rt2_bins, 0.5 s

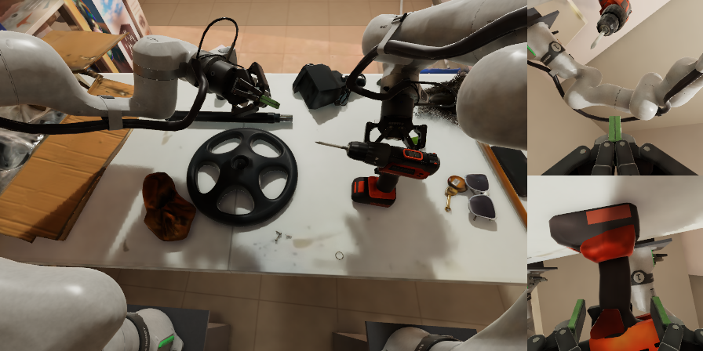R 438 -278 119, -89 9 -44, -16 -98 13, 77. L 476 26 285, -54 -84 3, 68 -42 60, 0. Camera 73 3 699, 48 7 -88, 6 -100 -4

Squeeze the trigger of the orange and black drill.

0 136 127 132 128 128 128 37 128 128 128 128 128 128 255
